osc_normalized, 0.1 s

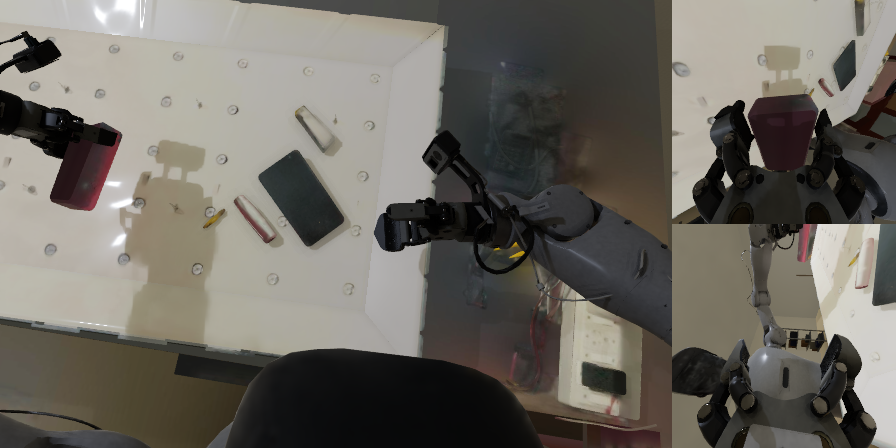R 369 -14 287, -17 98 6, 1 7 -100, 104. L 446 450 248, 16 -49 -86, -2 -87 50, 88. Camera 191 23 879, 27 4 -96, 15 -99 0

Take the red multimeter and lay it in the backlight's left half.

[0.000, 0.000, 0.000, 0.000, 0.000, 0.000, -0.74, 0.003, 0.081, -0.015, 0.061, -0.004, 0.001, -0.27]
